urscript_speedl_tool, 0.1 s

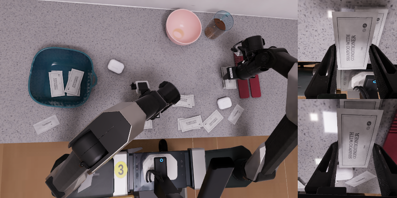R 493 812 216, 1 100 -2, 100 -1 10, 46. L 114 795 59, -1 100 -1, 100 1 9, 46. Camera 857, 18 97 14, 98 -18 0

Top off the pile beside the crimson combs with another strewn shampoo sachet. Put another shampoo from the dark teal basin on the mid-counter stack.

speedl(in_tool([-0.001, 0.001, 0.020, 0.00, 0.00, 0.00]), a=5) # right
rq_move(160) # right
speedl(in_tool([-0.013, 0.044, 0.033, -0.08, 0.06, -0.09]), a=5) # left
rq_move(201) # left
